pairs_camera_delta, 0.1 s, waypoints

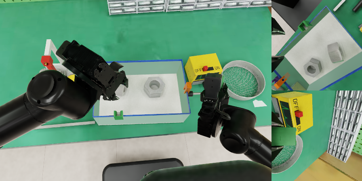R 322 -17 765, 46 -53 71, 88 15 -46, 34. L -52 -1 613, 26 30 92, 57 -81 10, 41. Camera 862, 0 -42 -91

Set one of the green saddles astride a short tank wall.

R: position x=-16 y=+4 z=-10 rotation rx=+2.9 ry=+2.0 rz=-3.1 grip=-34 | L: position x=+31 y=-2 z=+4 rotation rx=-3.2 ry=+1.8 rz=-3.0 grip=-1
